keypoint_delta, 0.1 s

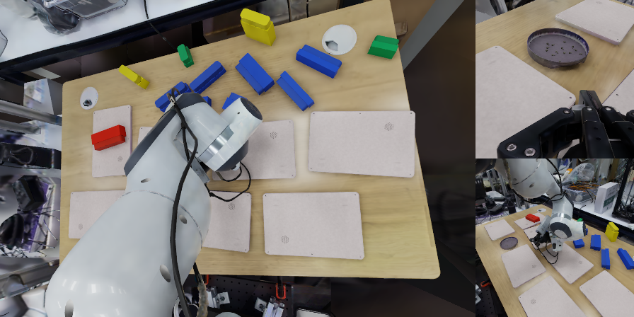R -374 643 8, -77 43 -47, -56 -10 82, 2. Camera 700, -28 95 11, 96 28 0

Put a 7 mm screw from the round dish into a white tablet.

R497501496498500506503501498
